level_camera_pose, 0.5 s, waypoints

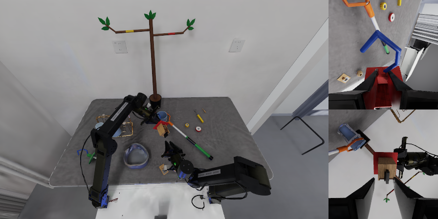R 29 663 360, -38 0 92, -69 -67 -28, 32. L -28 652 499, 76 65 -11, 65 -73 19, 17. Camera 880, 0 73 68, 100 -1 0
R507666340462500592431433472032 L493663375576565489565427519017

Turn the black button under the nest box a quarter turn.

R508663340463498593433431471031 L493663375576565489565427519000
